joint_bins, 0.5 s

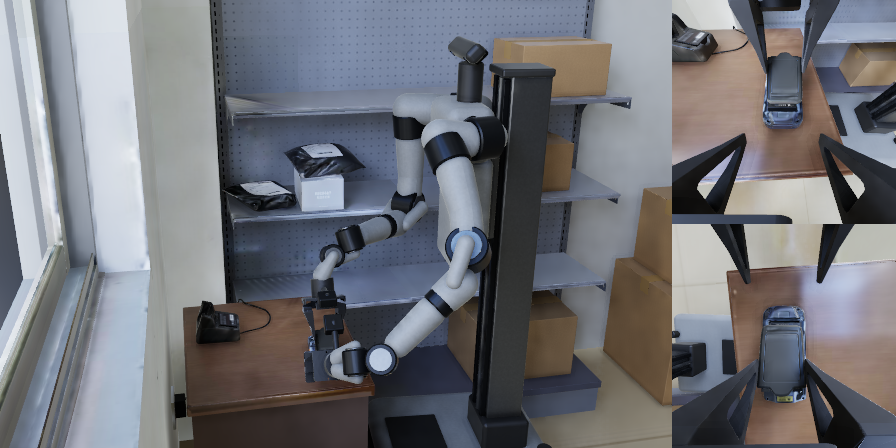R joints 5 4 -50 -101 -67 45 -76, 346 132 64, -3 37 -93, 100 4 -2, 55. L joints 0 47 -16 -66 12 -39 -74, 343 246 43, 3 -85 -53, -100 -4 0, 87. Camera 494 1736 935, -10 -93 -34, -99 11 0

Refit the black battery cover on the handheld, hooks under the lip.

129 126 128 130 128 127 129 126 128 128 126 126 127 131 132 249
